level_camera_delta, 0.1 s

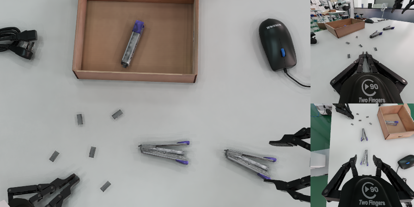R 191 740 86, -66 74 14, 21 0 98, 60. L -166 835 62, 70 36 62, 67 0 -75, 8. Camera 847, -1 97 25, 100 1 0

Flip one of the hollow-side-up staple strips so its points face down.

R500500500500500500499 L498499501500500500496
